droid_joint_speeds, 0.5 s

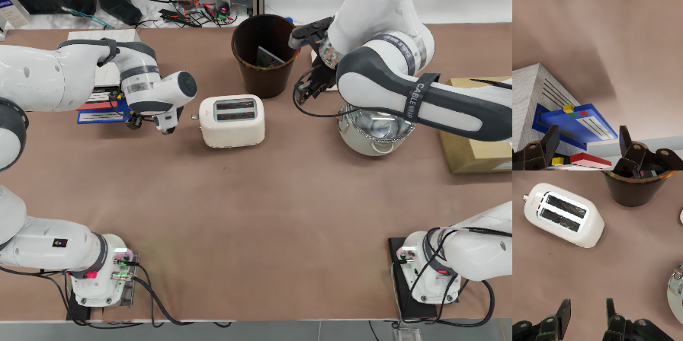R joints 27 -14 17 -121 10 120 11, 363 -120 381, 6 20 -98, 52 -85 -14, 41. L joints -6 12 -26 -133 54 112 38, 458 446 146, 16 70 -70, -97 26 4, 64. Camera -94 17 1061, 35 0 -94, -1 -100 -1

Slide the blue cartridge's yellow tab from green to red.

[0.00, 0.00, 0.00, 0.00, 0.00, 0.00, 0.00, 0.53, 0.01, 0.03, 0.03, 0.00, 0.05, 0.03, -0.01, 0.25]
